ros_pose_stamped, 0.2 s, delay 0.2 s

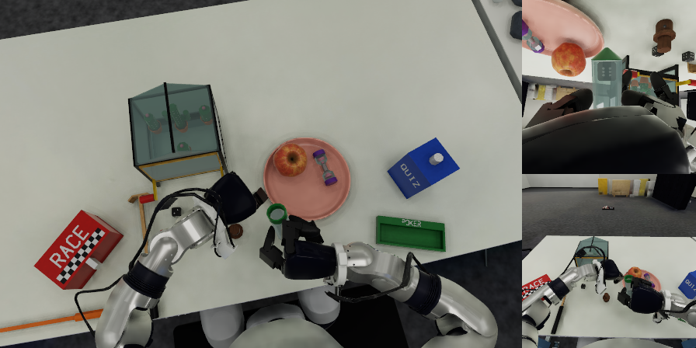R 268 -46 132, 83 19 -53, -27 96 -7, 33, tips -20 63 131, -21 101 125, -47 35 52. L 332 30 83, 14 -1 -99, 20 -98 3, 36, tips 21 62 133, 18 100 131, 49 36 55. Camera 181 6 755, 30 -5 -95, -18 -98 0
right_pose: {position: {x: 0.2677, y: -0.0455, z: 0.1322}, orientation: {x: -0.136, y: 0.863, z: 0.036, w: 0.485}}
right_gripper: {position: 0.0330}
right_thumb: {thumb_x: -0.0198, thumb_y: 0.0628, thumb_z: 0.1310}
right_index: {index_x: -0.0206, index_y: 0.1014, index_z: 0.1246}
right_middle: {middle_x: -0.0474, middle_y: 0.0348, middle_z: 0.0522}
left_pose: {position: {x: 0.3323, y: 0.0301, z: 0.0833}, orientation: {x: 0.992, y: 0.103, z: 0.068, w: 0.010}}
left_gripper: {position: 0.0357}
left_thumb: {thumb_x: 0.0210, thumb_y: 0.0617, thumb_z: 0.1325}
left_index: {index_x: 0.0181, index_y: 0.1004, index_z: 0.1305}
left_middle: {middle_x: 0.0491, middle_y: 0.0362, middle_z: 0.0553}

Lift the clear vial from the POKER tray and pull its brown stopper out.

right_pose: {position: {x: 0.2678, y: -0.0456, z: 0.1321}, orientation: {x: -0.136, y: 0.863, z: 0.036, w: 0.485}}
right_gripper: {position: 0.0000}
right_thumb: {thumb_x: -0.0198, thumb_y: 0.0634, thumb_z: 0.1308}
right_index: {index_x: -0.0206, index_y: 0.1016, index_z: 0.1247}
left_pose: {position: {x: 0.3553, y: 0.0213, z: 0.0794}, orientation: {x: 0.990, y: 0.013, z: 0.138, w: 0.012}}
left_gripper: {position: 0.0423}
left_thumb: {thumb_x: 0.0209, thumb_y: 0.0625, thumb_z: 0.1324}
left_index: {index_x: 0.0178, index_y: 0.0996, index_z: 0.1303}
left_middle: {middle_x: 0.0491, middle_y: 0.0362, middle_z: 0.0552}
